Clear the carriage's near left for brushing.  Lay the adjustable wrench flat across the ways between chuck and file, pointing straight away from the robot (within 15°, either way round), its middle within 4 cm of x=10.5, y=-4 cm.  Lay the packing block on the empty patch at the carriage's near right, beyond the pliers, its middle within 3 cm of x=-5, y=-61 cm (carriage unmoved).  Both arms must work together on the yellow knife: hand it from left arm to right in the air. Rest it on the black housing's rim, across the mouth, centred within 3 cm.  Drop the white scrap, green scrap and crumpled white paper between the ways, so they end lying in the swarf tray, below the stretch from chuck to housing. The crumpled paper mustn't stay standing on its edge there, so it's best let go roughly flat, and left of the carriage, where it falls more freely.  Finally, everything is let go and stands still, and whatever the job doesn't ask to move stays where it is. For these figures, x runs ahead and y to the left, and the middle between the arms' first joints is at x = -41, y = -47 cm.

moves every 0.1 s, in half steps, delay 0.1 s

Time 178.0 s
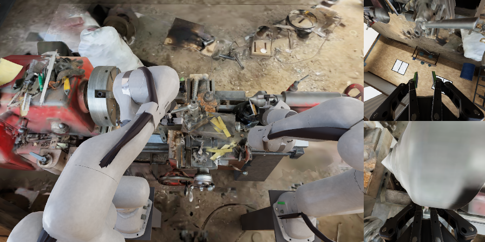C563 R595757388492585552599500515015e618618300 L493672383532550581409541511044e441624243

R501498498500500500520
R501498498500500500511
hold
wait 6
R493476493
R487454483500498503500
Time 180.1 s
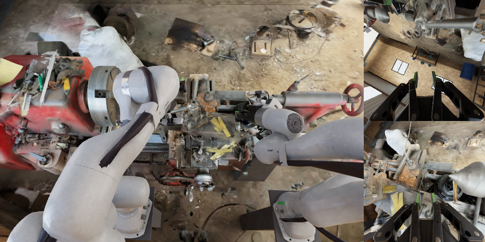C563 R567734381469577556594518528034e626614278 L493672383532550581409541511044e441624243

R437472437486488512500
R451476448489490509500
R455476436487488508500
R458482428483488507500
R454484413478486507500
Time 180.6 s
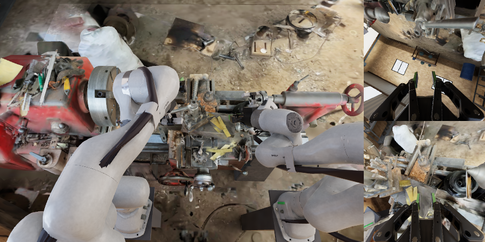C563 R557729372461579548591526532034e635614274 L493672383532550581409541511044e441624243

R462486429483488507500
R464488423481486506500
R469492416478486504500
R465496404472484502500
R471494423478488504500e566516503
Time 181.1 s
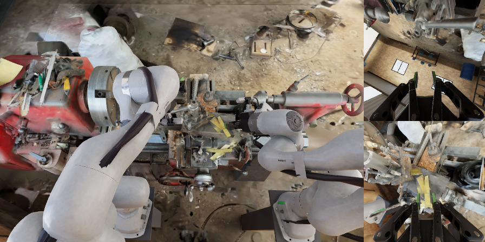C563 R551728360457583536588530536034e644616271 L493672383532550581409541511044e441624243

R469494419477488505500e563516508
R469496416476486503500
R465500404471484499500
R470498422477488501500
R461496423478490499500
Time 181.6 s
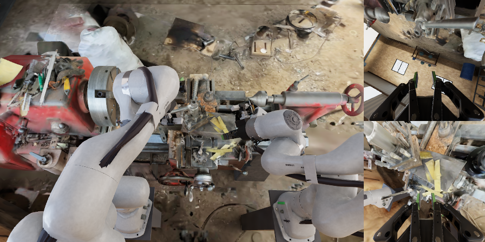C563 R546728344456588519586534539034e653618270 L493672383532550581409541511044e441624243

R453496425478490497500
R444498413476490493500
R447494433481492496500
R438494436484494491500
R432498437488496486500
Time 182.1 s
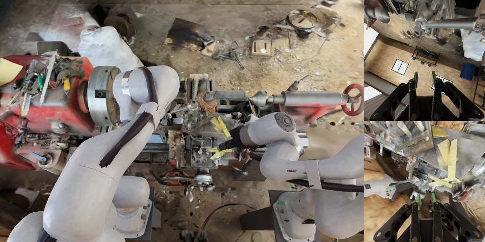C563 R540728331459591508585534540034e655618272 L493672383532550581409541511044e441624243

R421504431487498481500
R428508449490498483500
R417518458493502478500
R408524464497506473500
R401526464499508467500
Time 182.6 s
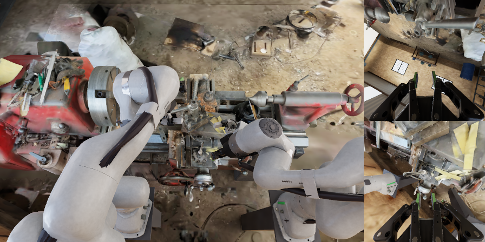C563 R531726321468595506588527538034e647617272 L493672383532550581409541511044e441624243

R389530470505510462500
R382534482510512458500
R399534494507510466500
R396542502510512465500
R393550505511516464500
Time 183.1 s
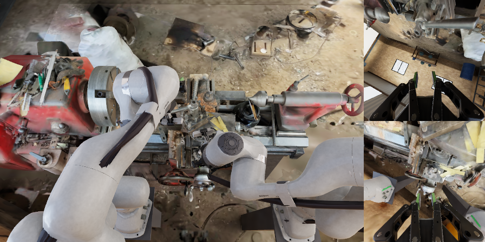C563 R517727315489598514594506532034e627614275 L493672383532550581409541511044e441624243

R410546505509512470500
R405560509513514472500
R406574519519516474500
R420572516516514477500
R429584523517512483500
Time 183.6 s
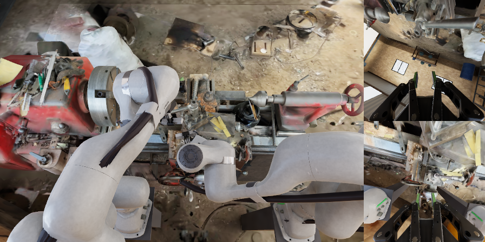C563 R506733319507596528597487520034e608617281 L493672383532550581409541511044e441624243

R439594530521510488500
R449598537523512492500
R460600538523510495500
R464596536521508495500
R468588531518506498500
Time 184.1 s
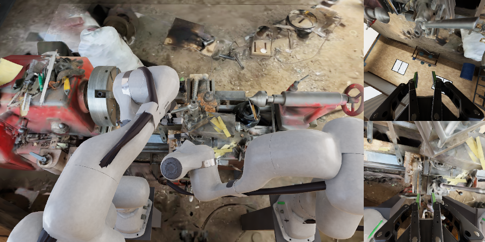C563 R502743327514590541598481509034e594622285 L493672383532550581409541511044e441624243

R468580521514504498500
R470572515511502498500
R470564508508500499500
R472560505506498499500
R472556502506498499500
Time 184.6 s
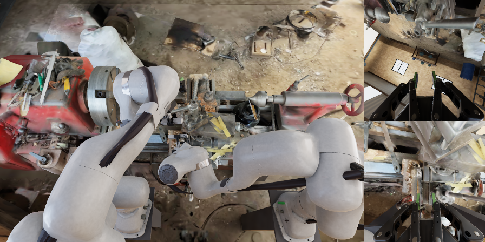C563 R501751334516585550598480502034e586626287 L493672383532550581409541511044e441624243

R473554500
R474554499504498498500e454532509
R474556499504498498500
R477554498
R477552494
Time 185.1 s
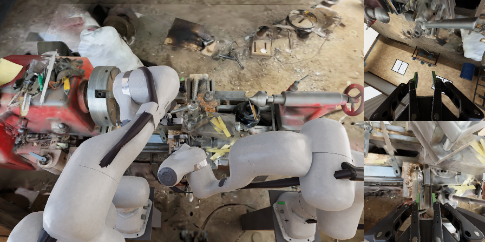C563 R500753336516583554598481500034e584628288 L493672383532550581409541511044e441624243

R480546490
R481542489
R481540489
R483540490
R484540488
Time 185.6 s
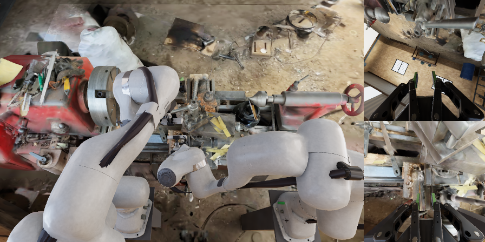C563 R499755337517583554598481500034e582629288 L493672383532550581409541511044e441624243

R487532491
R492522494
R495508497
R500496497
R501490498
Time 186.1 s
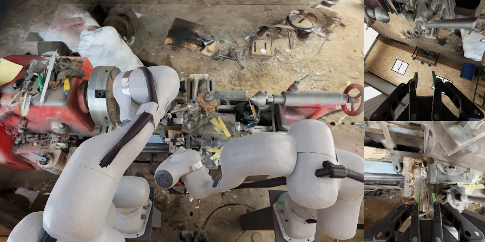C563 R497761336517583553598479501034e578632289 L493672383532550581409541511044e441624243

R504490498
R506490499
R507492500
R509492501
R509492501
R507492500
R508494499
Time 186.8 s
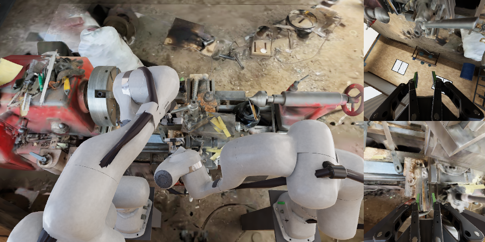C563 R496760336517583553598480501034e579632289 L493672383532550581409541511044e441624243

R510496497
R510500497
R510502497
R507502497
hold
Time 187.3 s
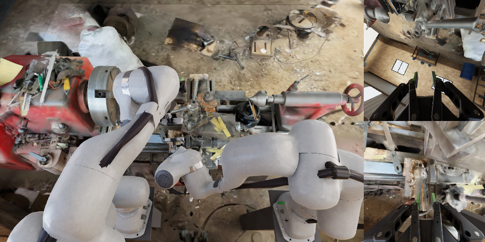C563 R497759336517583553598479501034e579632289 L493672383532550581409541511044e441624243

hold
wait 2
R498512506
R499524509
R497526510
R495534511
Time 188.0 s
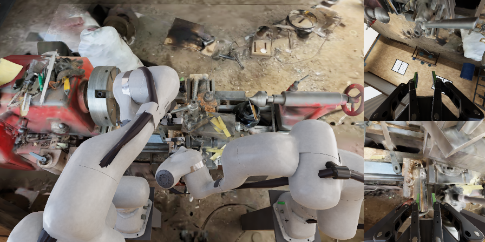C563 R498760336517583553598479501034e579632289 L493672383532550581409541511044e441624243

R491536509
R489540509
R487538508
R486540510
R484540508
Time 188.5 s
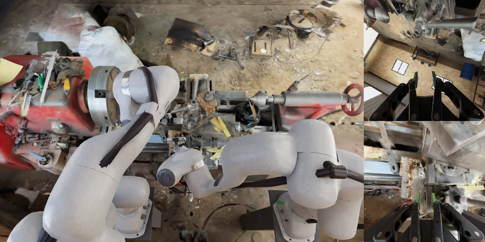C563 R499762337518583552598479501034e579632289 L493672383532550581409541511044e441624243

R484540508
R483534510
R481530509
R483528507
R483528507
R483528507
R483528507
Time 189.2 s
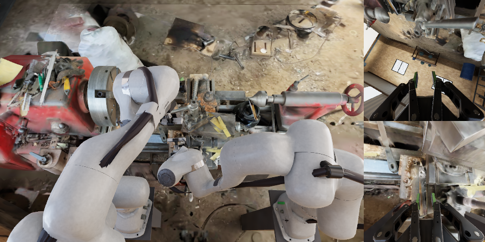C563 R499764337517583552598478502034e577633290 L493672383532550581409541511044e441624243

R485528507
R488526506
R491518506
R489502505
R495492504
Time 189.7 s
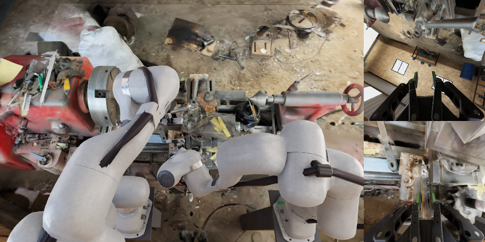C563 R498769338517583553598479502034e575636290 L493672383532550581409541511044e441624243

R496492502
R496492502
R496492502
R502494501
R506496499
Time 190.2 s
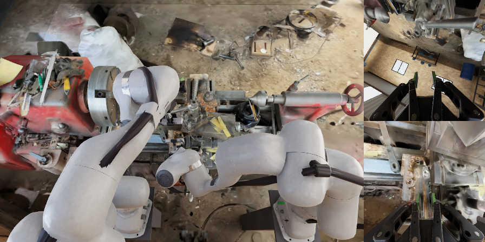C563 R496768338516583553598480501034e575636291 L493672383532550581409541511044e441624243

R507496497
R507496497
R507496497
R507496497
R507496497
R507496497501500498466
R507496497501500498466
R507496497501500498467
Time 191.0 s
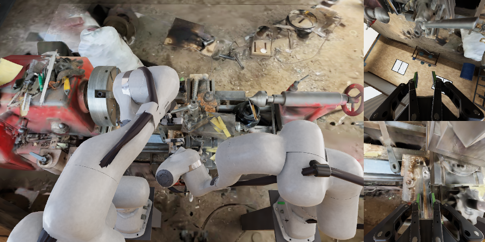C563 R497768338517583553598480501028e575636291 L493672383532550581409541511044e441624243

R504498498500500500476
R504498498500500500476
R504498498500500500476
R504498498
R504498498
R504498498
R504498498
R504498498
R504498498
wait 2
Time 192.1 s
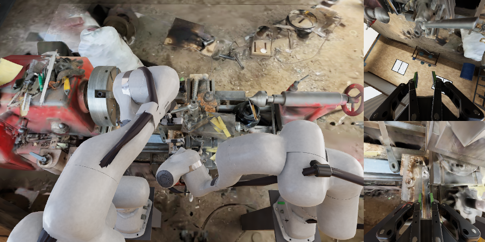C563 R497768338517583553598479501024e575636291 L493672383532550581409541511044e441624243

hold
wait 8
R497478498
R496460495500498500490
R496436475498484499490
R497418456498470496490
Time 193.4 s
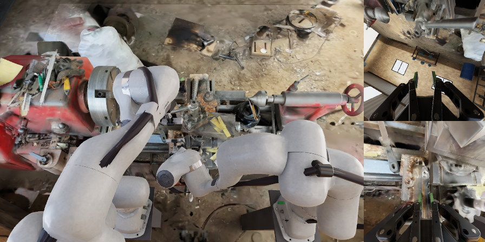C563 R497767338516583553598480501024e576634290 L493672383532550581409541511044e441624243

R501412437497456493490
R504412429499448492490
R514416429497442493490
R520422428495440497490
R541422429490440497490
